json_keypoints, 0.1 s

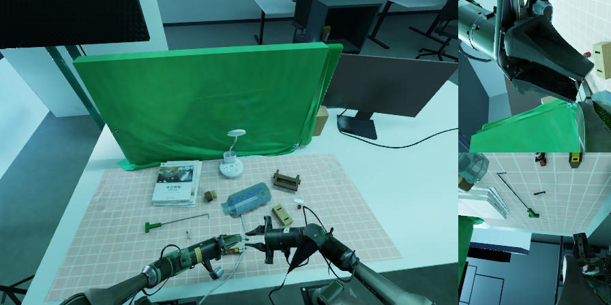R 176 -47 202, 20 80 -57, -98 15 -13, 28. L 181 -2 207, 30 -94 -14, 16 20 -97, 4. Camera -42 31 916, 66 -4 -75, -8 -100 -2
{"right": {"points": [151.5, -142.6, 269.9, 199.0, -50.3, 205.2, 152.5, -43.0, 198.9]}, "left": {"points": [144.9, 111.0, 223.8, 183.2, 0.4, 195.1, 179.4, -4.4, 218.2]}}

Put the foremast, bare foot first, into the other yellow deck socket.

{"right": {"points": [151.4, -144.8, 270.8, 199.6, -52.6, 206.3, 151.9, -45.0, 199.8]}, "left": {"points": [144.8, 111.0, 223.9, 182.8, 0.0, 197.1, 179.7, -4.0, 216.4]}}
